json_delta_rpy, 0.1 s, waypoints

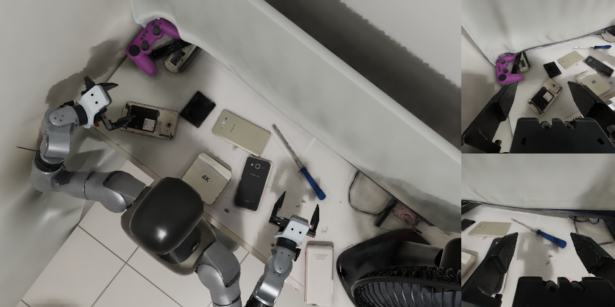R 233 -209 106, 92 26 -29, 26 -96 -4, 82. L 163 276 196, 75 -32 -57, -38 -92 1, 82. Camera 113 -88 1372, 9 7 -99, 60 -80 0

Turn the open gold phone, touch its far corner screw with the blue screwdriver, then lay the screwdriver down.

{"right": {"position": {"x": 6.7, "y": 5.1, "z": -2.0}, "rotation": {"roll": -0.1, "pitch": 0.1, "yaw": 3.0}, "grip": 0.90}, "left": {"position": {"x": -1.3, "y": -3.0, "z": -2.7}, "rotation": {"roll": 1.0, "pitch": 2.3, "yaw": -1.6}}}
